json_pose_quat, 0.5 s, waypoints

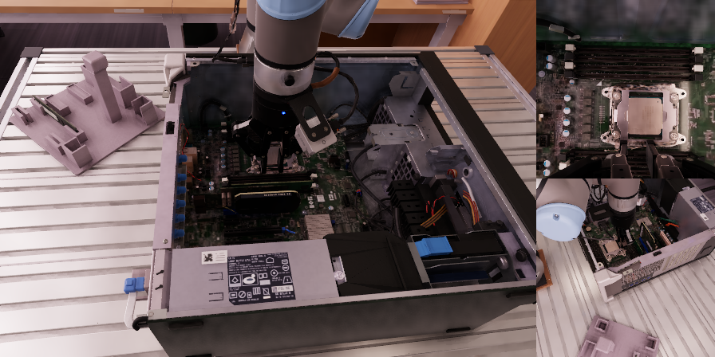R 355 -42 27, 0 0 -100, 1 100 0, 24. Camera 738 -127 483, -60 13 -79, 12 99 7
{"arm": {"position": [0.355, -0.042, 0.027], "rotation": [0.000, 0.007, 1.000, 0.002], "gripper": 0.024}}

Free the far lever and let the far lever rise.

{"arm": {"position": [0.354, -0.045, 0.023], "rotation": [-0.022, 0.004, 1.000, 0.009], "gripper": 0.023}}
